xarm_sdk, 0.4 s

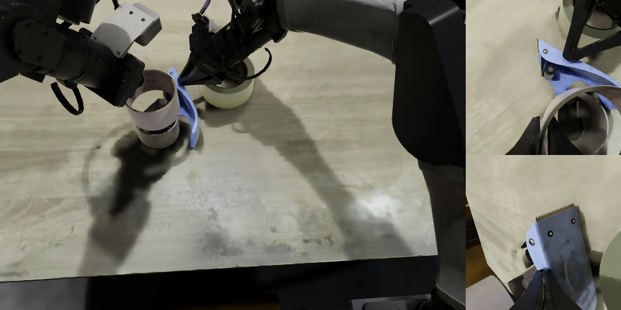R 410 40 67, -6 73 -68, -1 -69 -73, 0. L 372 113 119, 40 -31 -86, -62 -78 0, 5. Camera 42 -1 555, 41 -6 -91, -6 -100 4
right.set_servo_cartesian([410.0, 40.2, 67.2, -133.3, 3.0, 2.0])
right.set_gripper_position(0)
left.set_servo_cartesian([372.4, 113.2, 119.1, -179.7, -30.5, -38.5])
left.set_gripper_position(50)

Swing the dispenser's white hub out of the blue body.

right.set_servo_cartesian([410.9, 44.7, 106.3, -130.1, 0.7, 2.9])
left.set_servo_cartesian([373.9, 113.4, 118.1, -180.0, -31.1, -37.8])
left.set_gripper_position(0)
